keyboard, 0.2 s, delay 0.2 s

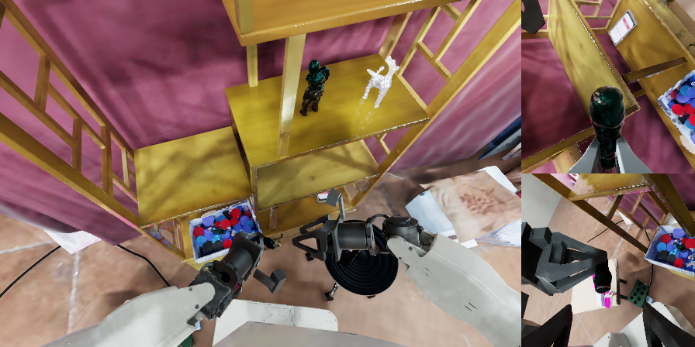R 93 604 155, -89 43 12, 41 70 59, 57. L -8 642 160, 42 63 65, -34 78 -53, 11. Base. Head 6 62. Camera 1099, 0 88 47, 100 0 0

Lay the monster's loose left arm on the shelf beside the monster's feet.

R> d6 f6 w7 L> a1 x5
